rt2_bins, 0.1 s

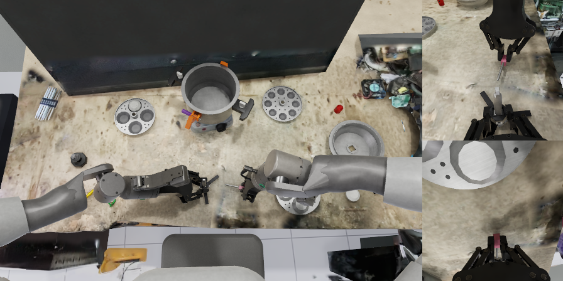R 306 -89 27, 3 23 -97, -97 24 2, 9. L 314 22 24, 12 -86 -50, -99 -14 1, 24. Camera 146 0 849, 34 0 -94, 0 -100 0

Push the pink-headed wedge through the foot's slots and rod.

0 130 133 127 129 128 143 255 128 128 128 128 128 128 255
